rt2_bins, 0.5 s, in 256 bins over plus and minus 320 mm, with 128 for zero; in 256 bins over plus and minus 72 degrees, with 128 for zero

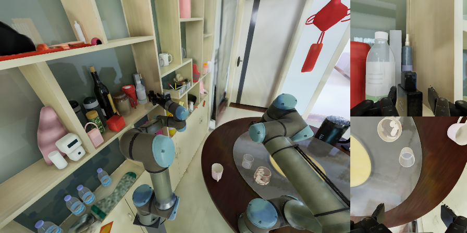R 374 -359 411, 45 1 -89, 0 100 1, 88. L 523 330 580, 65 75 9, 76 -66 0, 52. Camera -357 -14 996, 81 19 -55, 17 -98 -9

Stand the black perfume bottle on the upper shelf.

0 128 128 128 128 128 128 0 131 134 127 125 131 135 105
